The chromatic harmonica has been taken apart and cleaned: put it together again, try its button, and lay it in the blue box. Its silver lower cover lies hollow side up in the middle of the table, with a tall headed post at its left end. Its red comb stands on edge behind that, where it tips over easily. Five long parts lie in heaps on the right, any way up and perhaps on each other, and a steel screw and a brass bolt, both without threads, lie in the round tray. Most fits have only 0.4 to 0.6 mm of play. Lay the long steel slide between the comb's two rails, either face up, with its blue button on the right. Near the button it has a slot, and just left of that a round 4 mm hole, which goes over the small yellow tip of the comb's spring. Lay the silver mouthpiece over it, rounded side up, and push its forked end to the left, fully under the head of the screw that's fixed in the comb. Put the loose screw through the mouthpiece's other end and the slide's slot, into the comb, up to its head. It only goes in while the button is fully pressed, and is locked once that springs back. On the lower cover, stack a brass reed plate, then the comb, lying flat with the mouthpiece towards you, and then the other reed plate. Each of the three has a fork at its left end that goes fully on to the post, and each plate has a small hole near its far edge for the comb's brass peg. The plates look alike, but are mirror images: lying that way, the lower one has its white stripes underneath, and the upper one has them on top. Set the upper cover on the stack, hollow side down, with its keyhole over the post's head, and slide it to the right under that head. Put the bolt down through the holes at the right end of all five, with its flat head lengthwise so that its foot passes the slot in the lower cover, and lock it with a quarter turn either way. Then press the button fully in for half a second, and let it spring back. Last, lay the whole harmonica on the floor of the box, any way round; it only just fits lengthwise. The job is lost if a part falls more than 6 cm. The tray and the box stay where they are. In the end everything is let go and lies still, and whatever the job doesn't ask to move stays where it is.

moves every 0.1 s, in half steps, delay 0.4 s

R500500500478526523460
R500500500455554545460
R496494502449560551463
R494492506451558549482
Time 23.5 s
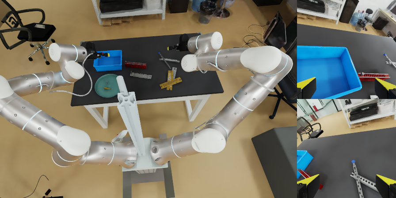C561 R544712478446564554584538538085e618616355 L412714464547567558588462473085e335631334

R496492506451560549492
R498494506451560549500
R498494506451560549500
R500494506451562549500
R500494506451562549500
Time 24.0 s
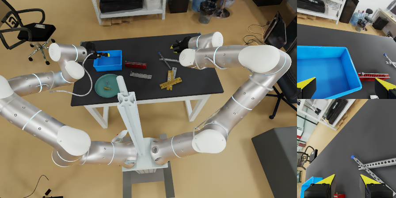C561 R544713477446565553563574475035e614614354 L412714464547567558588462473085e335631334

R500494506451560549500
R502494506451560549500
R501494508453560549500
R502496506451560549500
R502496506451560549500
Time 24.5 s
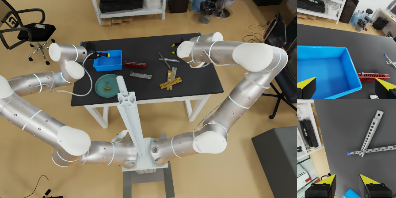C561 R543713477446565553495561421034e606609353 L412714464547567558588462473085e335631334

R497502516461540517500
R488512523471518488500
R475524538475510478500
R471536548477508478500
R479532543485506483500
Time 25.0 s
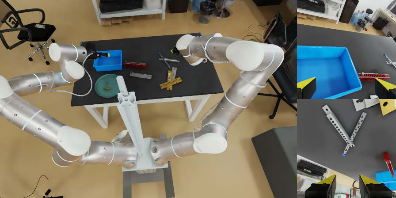C561 R543713477446566553434505425034e595606353 L412714464547567558588462473085e335631334

R477530545487506485500
R473538546483508487500
R466542554483508485500
R464542556485508485500
R464542556485508483500
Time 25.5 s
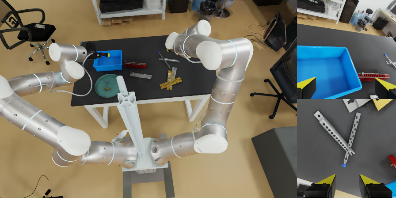C561 R536720485459581541427498432034e568607358 L412714464547567558588462473085e335631334

R466540554485508485500
R477524539493504490500
R482518533493504490500
R482520527489506489500
R480520531493504490500
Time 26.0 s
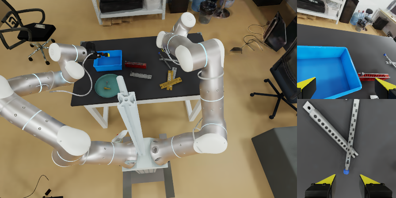C561 R528730496472591529421495439034e550618367 L412714464547567558588462473085e335631334

R482518527495504492500
R487516521494504494500
R491510517496502496500
R495508514494504494500e467532510
R495508510491506491500e461536508
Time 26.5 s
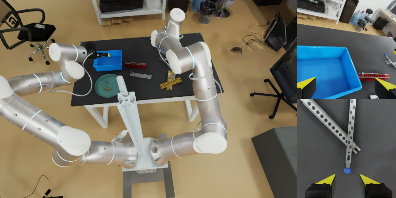C561 R523735502481596523418497443034e541628373 L412714464547567558588462473085e335631334

R495504516493504490500
R493500518495504490500
R497504516493506491500
R495506512494504494500e473538510
R497502510e476526504
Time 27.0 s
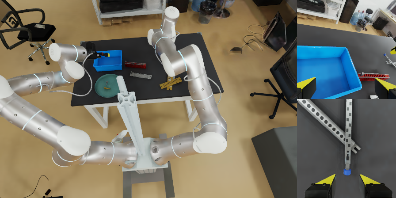C561 R521738505487598516415497447034e535635376 L412714464547567558588462473085e335631334

R503500508
R500496502
hold
hold
hold
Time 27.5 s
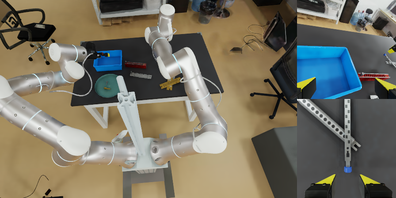C561 R520739507492599512413499450034e531642378 L412714464547567558588462473085e335631334

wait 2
R500520500
R502538500
R504554498
R504558494e480532507
R502546496e476530502
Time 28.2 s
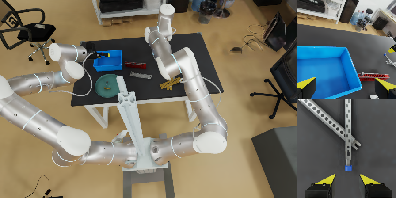C561 R520739507492599512413500450034e530642378 L412714464547567558588462473085e335631334

R506532500
R504516504
R502512504
R502508502500500500466
R502504502500500500466e490508499
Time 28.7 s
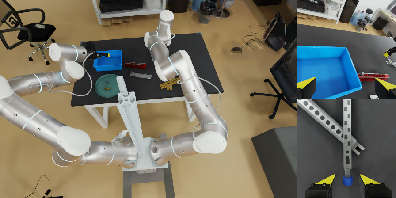C561 R520750506492599512413499450034e527648379 L412714464547567558588462473085e335631334

R500500502502500500480e490508497
R502500502502500498485
R500500500500500498485
R502500500500500500485
R500492502
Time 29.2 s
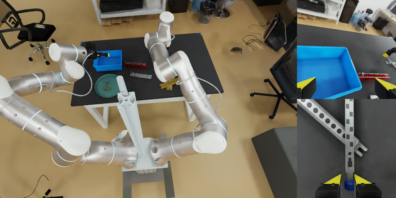C561 R520752507492599512413499450016e526650380 L412714464547567558588462473085e335631334

R500486502
R502468502
R500450504
R500434506e495482488
R498428506e493482486
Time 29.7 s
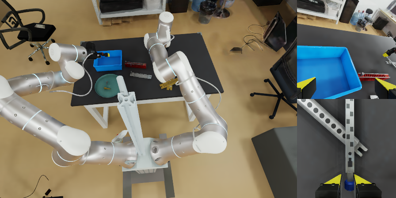C561 R520752507493599512414500450016e525650379 L412714464547567558588462473085e335631334

R501450508
R500476506
R502494502
hold
hold
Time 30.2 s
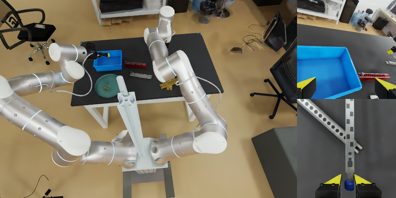C561 R520742506493599511413499450016e525647377 L412714464547567558588462473085e335631334

R502498502502464496490
R500498500505426490490
R496500500507416490490
R492500499507416492490
R494504498505418492490
R498504498505418490490
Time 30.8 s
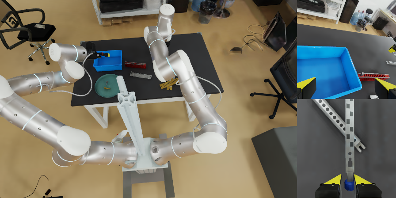C561 R521739507493599512426503433016e526645377 L412714464547567558588462473085e335631334

R496504498505418490490
R494502498505418490490e539484511
R494504498505416492490e543482511
R490506493502416494490
R494506494503418492490
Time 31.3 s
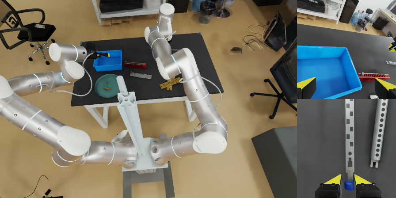C561 R521739507494599513498513401016e531643379 L412714464547567558588462473085e335631334

R492504495505416490490
R492502497505416492490
R494504496505416492490
R496504496505418492490
R496504494505418490490
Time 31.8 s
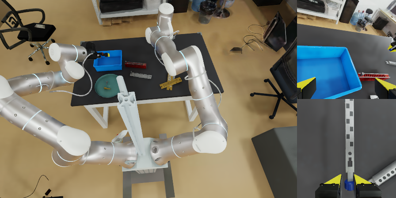C561 R521739508494599513571513431016e539640381 L412714464547567558588462473085e335631334

R492504495505418490490e546490509
R492504495505416492490e550490509
R492506493502416494490
R496504494503418492490
R485500483502440494490
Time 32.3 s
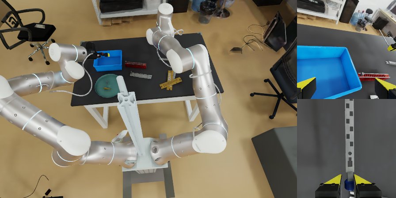C561 R521739508494599513600507496016e545638382 L412714464547567558588462473085e335631334

R478498470502462496490
R467494450502468494490
R458490435502468494490
R463492446500478496490
R466492444500482496490
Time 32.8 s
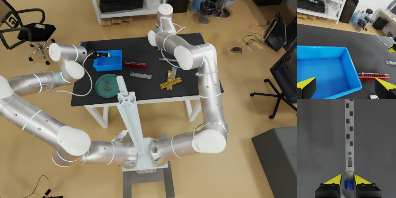C561 R520739506494599513575496566016e554635383 L412714464547567558588462473085e335631334

R466492440500478496490
R462492431500476496490
R458492431500478496490
R459494427500478494490
R458494431500476496490
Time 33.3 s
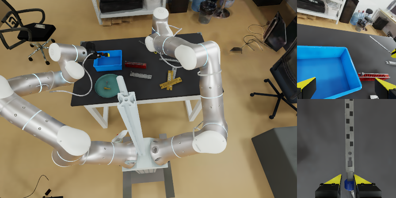C561 R513737494495599513559492581016e554627376 L412714464547567558588462473085e335631334

R459498429500474496490e508470470
R460502431500474494490
R466506438500478496490
R469512450500474496490
R479516459500472494490
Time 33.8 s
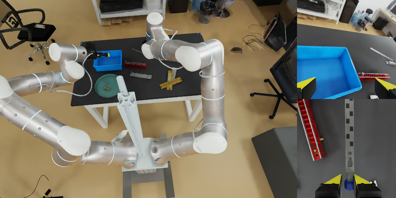C561 R504735479496599514541489591016e554618368 L412714464547567558588462473085e335631334

R484518467500480494490
R487520479500488498490
R493522491500492498490
R498526494
R498522494498496498490
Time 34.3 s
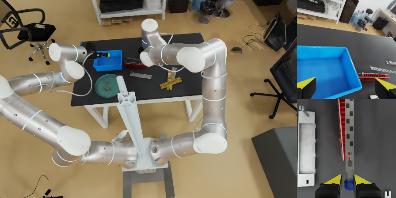C561 R498738468498599514520487597016e554615364 L412714464547567558588462473085e335631334

R498518496
R496516498
R496514498
R496514498
R496516498
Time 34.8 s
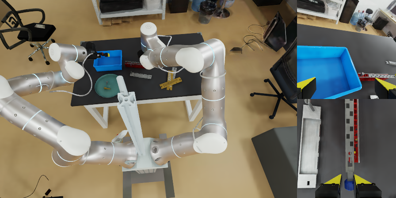C561 R497742466498599514515487598016e553616365 L412714464547567558588462473085e335631334

R496514496
R496510496
R496504496
R496504498
R496502498
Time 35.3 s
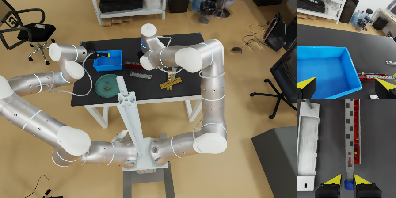C561 R497744467498599514514487598016e553617366 L412714464547567558588462473085e335631334

R496502498
R498502498
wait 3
R501502508
R505502516
R505500516
R503498510
R500498506
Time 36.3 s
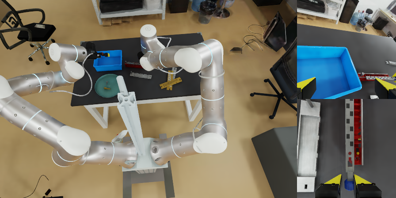C561 R497745466499599514514487598016e552617366 L412714464547567558588462473085e335631334

R499502508
R501504510
R501504508
R500502506
R498502504
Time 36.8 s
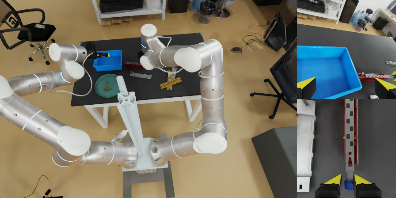C561 R498746468499599513514487598016e552618368 L412714464547567558588462473085e335631334

R500502502
hold
R500502502
R502502504
R502504504
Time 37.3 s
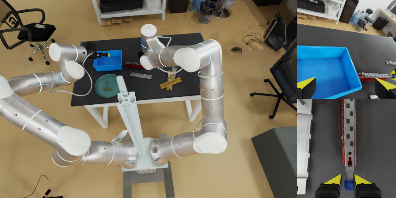C561 R498747470499599513514487598016e552619368 L412714464547567558588462473085e335631334

R500502502
R498500502
R496500502
R496500502
R498500502
R500500500
R502500500500500498490
R502498500500500496490
R502498500500500494490
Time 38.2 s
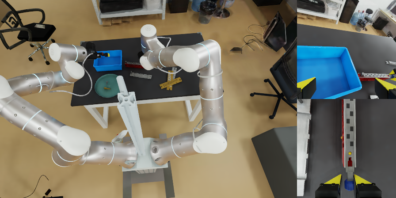C561 R497748470499599513514487598016e551620369 L412714464547567558588462473085e335631334

R502498500500500494490
hold
hold
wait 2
R500500500500502500517
R500500502500502500517
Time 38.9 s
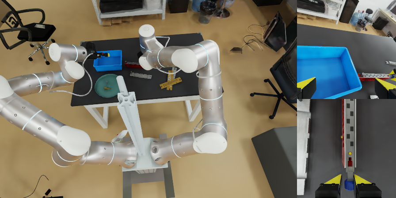C561 R498747470502599513513486598016e550620368 L412714464547567558588462473085e335631334

R500500502500500500514
hold
hold
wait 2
R500472500
R500444498
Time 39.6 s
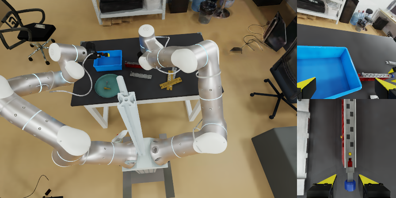C561 R498748470502599513514486598031e550620368 L412714464547567558588462473085e335631334

R521430513498502502500
R544434527496502504500
R564464536496504504510
R570490535496504504510
R574506531494504502506
R549506519
R547504523
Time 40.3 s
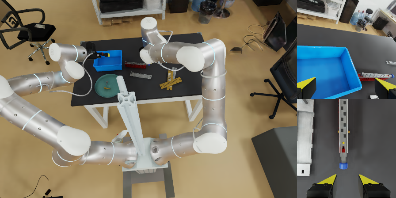C561 R504737472503599511514489598033e555617367 L412714464547567558588462473085e335631334

R555508524498502502500
R572512531
R578514533496504502500
R572514531496504502500
R564512530496504502500
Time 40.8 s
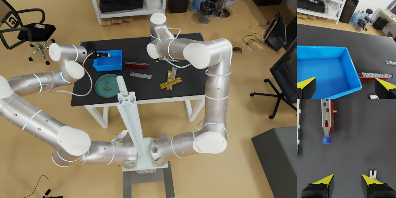C561 R517738478502600507515492599040e563618370 L412714464547567558588462473085e335631334

R545508521
R537506518498504502500
R531506514
R531506514496502502500
R525506512
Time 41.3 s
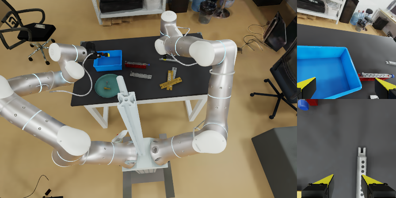C561 R533741484501600504517496598040e570622375 L412714464547567558588462473085e335631334

R519502513
R512502507498502502500
R510502505
R512502507
R510504505
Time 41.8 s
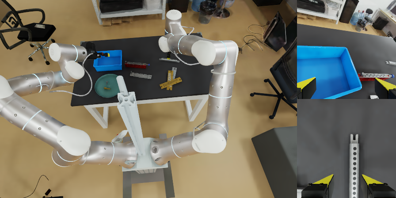C561 R540743488501600502518498598040e573624377 L412714464547567558588462473085e335631334

R510504505
R508500505
R504500502
hold
hold
